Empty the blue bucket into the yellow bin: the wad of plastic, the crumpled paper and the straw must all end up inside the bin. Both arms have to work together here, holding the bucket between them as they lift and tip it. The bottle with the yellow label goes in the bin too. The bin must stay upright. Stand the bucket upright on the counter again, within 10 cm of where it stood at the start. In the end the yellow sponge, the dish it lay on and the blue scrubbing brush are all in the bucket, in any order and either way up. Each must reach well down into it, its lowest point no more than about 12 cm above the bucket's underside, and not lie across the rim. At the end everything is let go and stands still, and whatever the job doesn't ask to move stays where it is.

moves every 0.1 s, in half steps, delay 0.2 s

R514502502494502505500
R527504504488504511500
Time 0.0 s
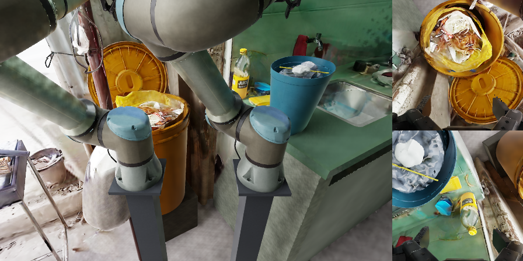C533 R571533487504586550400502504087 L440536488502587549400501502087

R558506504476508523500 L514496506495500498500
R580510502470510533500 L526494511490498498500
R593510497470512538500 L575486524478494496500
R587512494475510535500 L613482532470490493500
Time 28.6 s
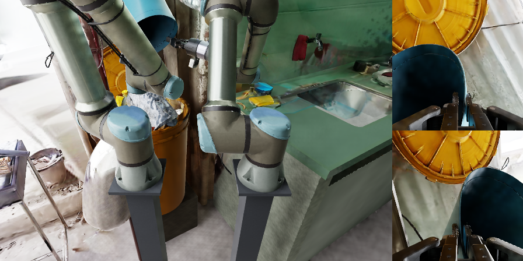C533 R468562541416487552450485415010 L424552513461507592414462466011

R504498494495500496490 L503496496494500496490
R507496487488502495490 L505492493488500495490
R511494483484502495490 L509492491486502494490
R516492474478502491490 L512486485478502491490
R518490469474502489490 L513484482474504489490
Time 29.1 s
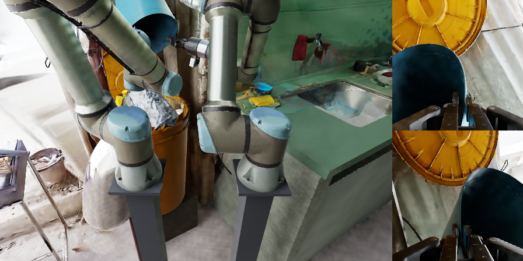C533 R468562539416491553449482416010 L425551512461513591413462468011

R522486455469502487490 L515478472468502485490
R525486447464502487490 L518476464463504485490
R529482429459502485490 L521474453460502484490
R518486448472500490490 L513480460469502489490
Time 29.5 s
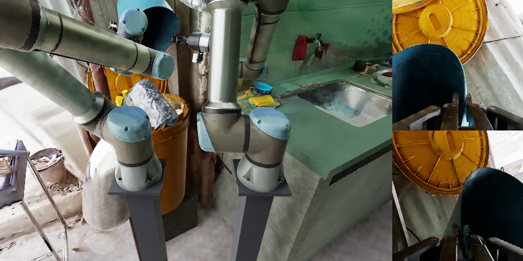C533 R472560533416506554447471421010 L427549509463530588410463475011

R519482441471500488490 L515478450469500487490
R520478429469500487490 L515474438464500487490
R528466398457500482490 L518460417457498482490
R529466400460500483490 L522462415458500483490
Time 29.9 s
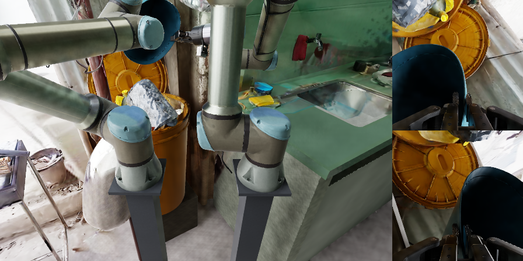C533 R475557523417524551444459428010 L430545500467552579407466483011

R522478433472500490490 L516476447474500489490
R527476430471502488490 L518476448472500490490
R540480425464502487490 L531480446464502487490
R538476433469502487490 L527480452469502487490
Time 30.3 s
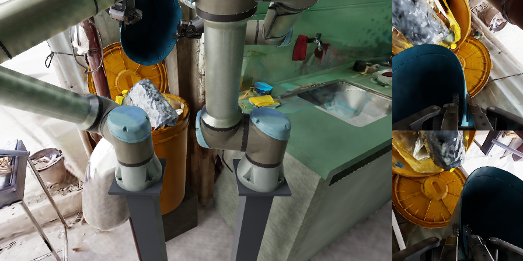C533 R479552507420542543440449438010 L433539487472571565405472490011

R549480432466504486490 L537488458466504486490
R573482420455510483490 L560490458458508483490
R611476396442514478490 L593486448440514479490
R631486404440516479490 L616502459438516480490
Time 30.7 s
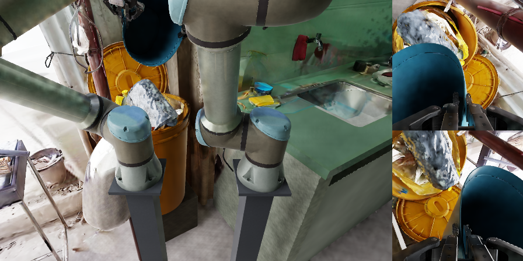C533 R487549494425557534435442451010 L439535479480585549402479497010

R635492413441516481490 L621508465439516482490
R643506424442512483490 L634526467440512484490
R646516430441508485490 L637536466441510485490
R643538445441496485490 L639560460441498485490
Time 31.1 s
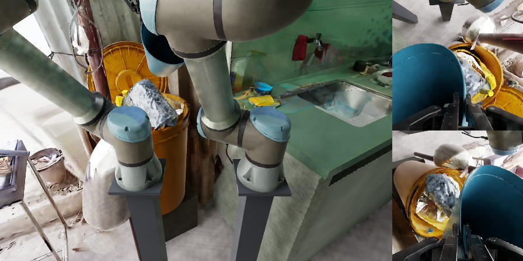C533 R510546477436575515423439481010 L459535471494599514401493512010

R636550458440488484490 L633572452440488484490
R623566473443476482490 L623590446443474482490
R616572481445470481490 L618596442445470481490
R607576490449466479490 L613602440451466480490
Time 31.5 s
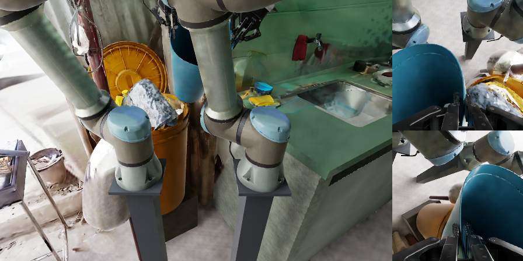C533 R535553468444582484417444500010 L483546464505597477401508509009

R608574492452466477490 L617598442453468479490
R619562495460476480490 L627584458460476480491
R633550497467484483490 L637570474466484482491
R647526497477508489490 L645542511478506487491
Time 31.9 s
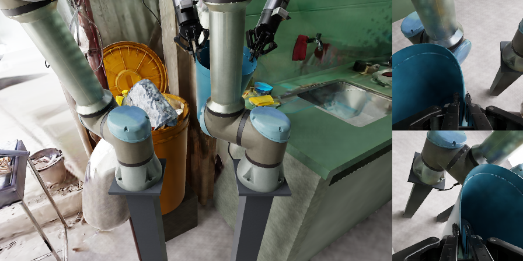C533 R555567467462577449411455499010 L505563453524584452403520485009

R655512495483524493490 L643524537485522492491
R656496488488542495490 L643504564489542497491
R650494482489546497490 L638502568489546497491
R642488474491552496490 L638496573492552497491
